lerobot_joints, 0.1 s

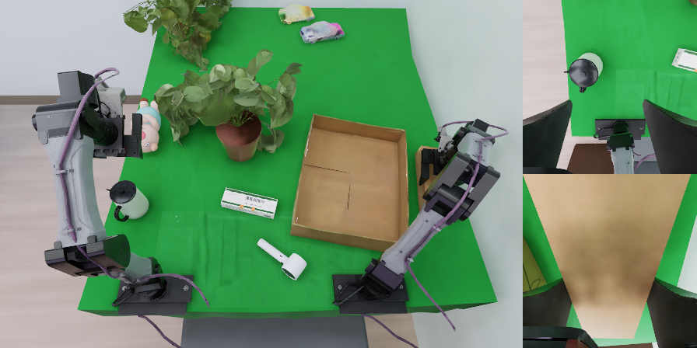R joints -38 124 99 -56 -4 -28, 328 -573 35, 16 -4 -99, -18 -98 2, 81. L joints 10 85 111 -88 5 10, 270 351 307, 47 0 -88, -1 -100 -1, 87. Camera -168 14 974, 49 -1 -87, -1 -100 1
{"right_j1.pos": -38.0, "right_j2.pos": 124.1, "right_j3.pos": 98.6, "right_j4.pos": -55.7, "right_j5.pos": -3.7, "right_j6.pos": -27.5, "right_grip.pos": 93, "left_j1.pos": 10.4, "left_j2.pos": 84.7, "left_j3.pos": 110.9, "left_j4.pos": -88.2, "left_j5.pos": 4.7, "left_j6.pos": 9.7, "left_grip.pos": 100}

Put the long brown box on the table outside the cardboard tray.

{"right_j1.pos": -37.9, "right_j2.pos": 124.5, "right_j3.pos": 98.9, "right_j4.pos": -56.8, "right_j5.pos": -4.6, "right_j6.pos": -27.8, "right_grip.pos": 100, "left_j1.pos": 10.9, "left_j2.pos": 85.4, "left_j3.pos": 110.0, "left_j4.pos": -87.1, "left_j5.pos": 8.5, "left_j6.pos": 13.9, "left_grip.pos": 100}
